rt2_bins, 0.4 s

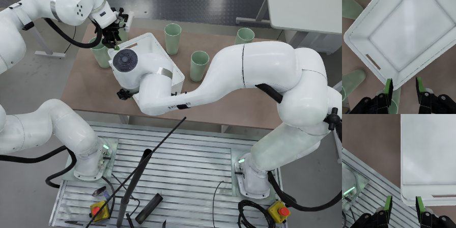R 185 182 183, 25 8 -97, 60 -80 9, 42. L 380 287 266, 9 -17 -98, -100 1 -9, 42. Camera -270 2 974, 43 3 -90, 10 -100 2

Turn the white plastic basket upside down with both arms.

0 125 132 128 127 129 128 127 128 128 128 128 128 128 128
